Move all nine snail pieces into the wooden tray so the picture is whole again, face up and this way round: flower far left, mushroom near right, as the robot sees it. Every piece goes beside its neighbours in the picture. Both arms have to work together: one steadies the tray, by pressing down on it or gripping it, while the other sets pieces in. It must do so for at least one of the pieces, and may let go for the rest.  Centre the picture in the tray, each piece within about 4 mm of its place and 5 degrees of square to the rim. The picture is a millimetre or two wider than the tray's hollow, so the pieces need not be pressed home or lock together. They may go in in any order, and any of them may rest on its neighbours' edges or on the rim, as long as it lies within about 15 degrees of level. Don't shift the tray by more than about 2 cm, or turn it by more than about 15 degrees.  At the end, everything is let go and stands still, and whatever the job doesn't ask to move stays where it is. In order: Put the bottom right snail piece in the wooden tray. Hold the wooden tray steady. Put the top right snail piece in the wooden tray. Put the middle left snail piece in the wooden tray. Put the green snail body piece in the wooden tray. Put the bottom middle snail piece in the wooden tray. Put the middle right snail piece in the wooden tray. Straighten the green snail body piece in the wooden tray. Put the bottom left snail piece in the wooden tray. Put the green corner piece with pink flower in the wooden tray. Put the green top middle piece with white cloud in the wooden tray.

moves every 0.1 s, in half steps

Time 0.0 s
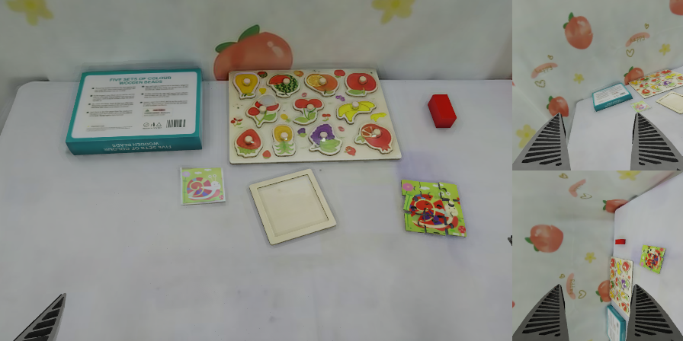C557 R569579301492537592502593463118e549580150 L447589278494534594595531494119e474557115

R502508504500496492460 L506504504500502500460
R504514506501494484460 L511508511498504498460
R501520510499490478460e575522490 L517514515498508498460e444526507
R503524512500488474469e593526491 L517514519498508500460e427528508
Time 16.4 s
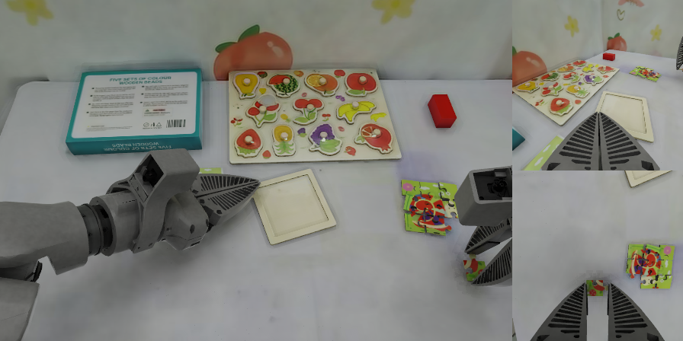C557 R582636302501600500506500600036e630528243 L507639333571548551558500419000e433589206

R469500512498494500500 L500506500
R473500508 L500506500
R473500510498496500500 L500504500
R471500510498494500500
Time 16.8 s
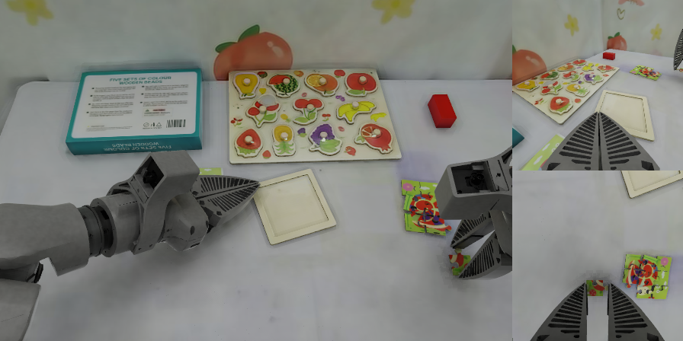C557 R578636304502600499504501600036e627528247 L507640333571548551558500419000e433589206

R467500512500494500500 L502502500
R467500512500494500500 Le492496504
R469500514498494500500 L500504500e492494504
R469500514498494500500 L492504502
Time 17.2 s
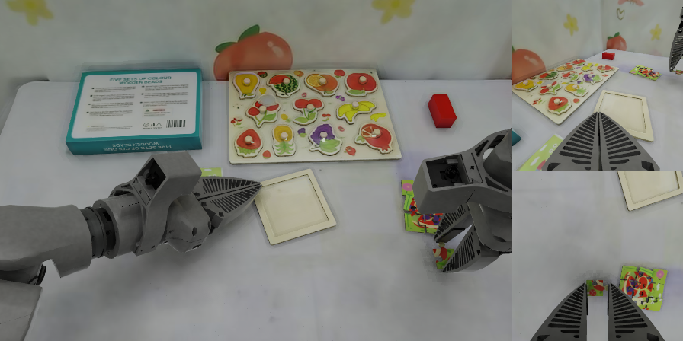C557 R572636307503600499499501600036e622528252 L507640333571548551558500419000e433588206

R465500514498494500500 L496502502
R469502512498494500500
R469500512500494502500e477488521
R467500512500494502500e477488521
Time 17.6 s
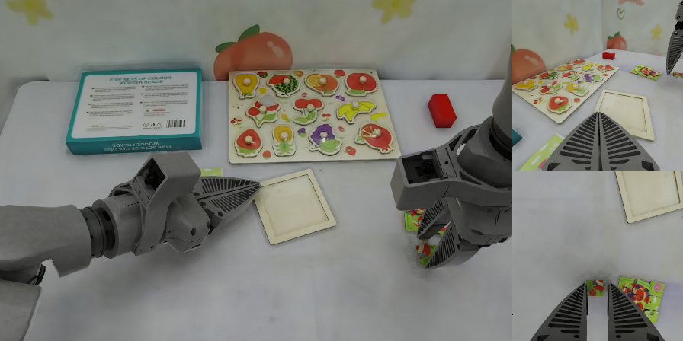C557 R567636308503600497495503600036e618528256 L507640333571548551558500419000e432588206

R467496520500494500500
R467498518500492500500 L498502500
R467500514498492500500
R467500514498494500500
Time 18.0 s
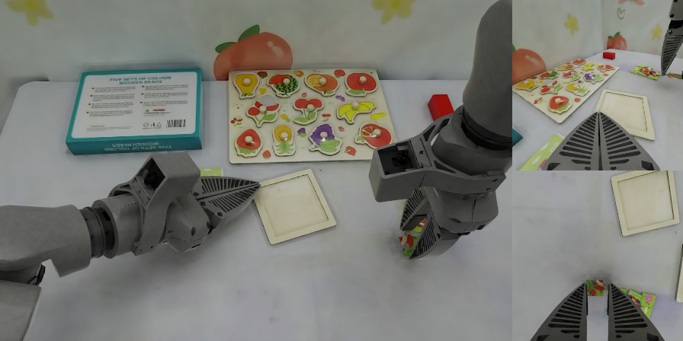C557 R561636311504600497491503600036e613527260 L507640333571548551558500419000e432588206

R467500514500494500500
R469500512500494500500 L500502500
R469500512500494500500e471488518 L500504500
R467500514500492500500e469486518 L498504500
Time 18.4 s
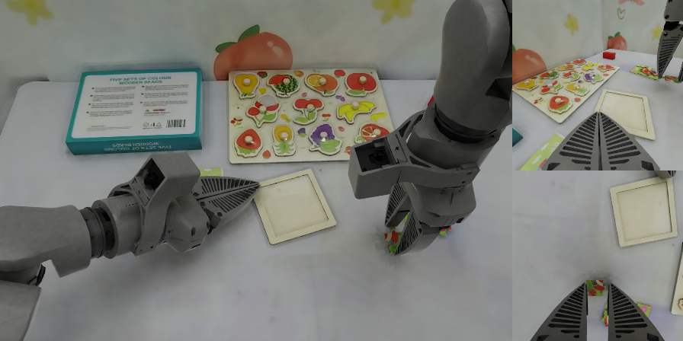C557 R556636313505600496487504599036e607526263 L507640333571548551558500419000e432588206

R465498520500492500500 L498506498
R467498518498494500500 L496506498
R467502512498494500500 L496508498
R467502512498494500500 L496508498
